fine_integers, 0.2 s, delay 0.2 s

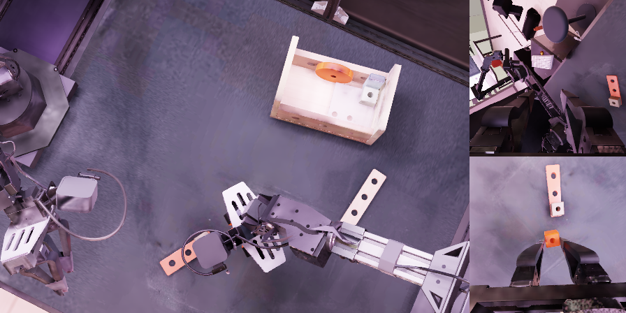R -38 -29 67, -16 20 -97, 59 81 7, 28. L -216 172 272, -42 -67 -61, 60 29 -74, 35. Camera -109 -52 1212, 16 8 -98, 43 -91 0
-3824,-2941,6693,-8905,-27788,-2076,2827,-21598,17183,27222,-12150,-24529,13476,3480

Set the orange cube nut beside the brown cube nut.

-3918,-2964,6136,-9041,-27794,-1931,1776,-21593,17194,27193,-12149,-24532,13471,3440
